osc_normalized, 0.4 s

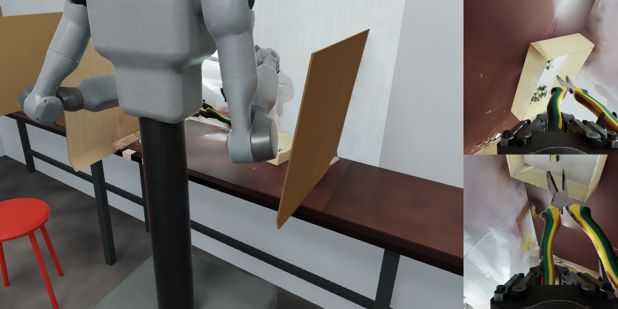R 404 8 200, 50 67 -55, -84 23 -49, 21. L 336 25 153, 48 -75 -45, 77 11 63, 20. Camera -869 -678 604, 81 43 -40, 47 -89 0

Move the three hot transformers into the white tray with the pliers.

[-0.141, -0.021, 0.040, 0.062, -0.022, 0.222, 1.00, -0.116, -0.060, 0.096, 0.109, 0.133, 0.183, 1.00]
